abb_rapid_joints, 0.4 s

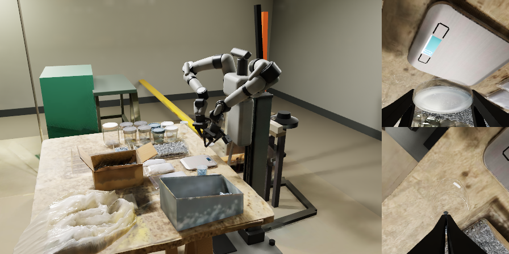R joints -69 46 -94 -140 -17 42 -67, 219 -13 104, -12 3 -99, 71 70 -6, 2. L joints -97 70 -117 -127 -119 -30 8, 246 155 123, 16 -30 -94, 87 49 0, 55. Camera 917 1698 831, -32 -88 -34, -94 34 0
T_ROB_R: MoveAbsJ [-68.6,45.6,-93.7,-139.7,-16.8,42.4,-66.9], vmax, fine, tool0;
T_ROB_R: g_MoveTo 1.7;
T_ROB_L: MoveAbsJ [-96.9,69.9,-117.0,-127.2,-118.7,-30.5,8.2], vmax, fine, tool0;
T_ROB_L: g_MoveTo 54.5;

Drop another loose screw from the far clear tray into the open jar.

T_ROB_R: MoveAbsJ [-67.3,44.3,-94.9,-137.2,-17.8,41.8,-65.1], vmax, fine, tool0;
T_ROB_R: g_MoveTo 0.0;
T_ROB_L: g_MoveTo 44.6;
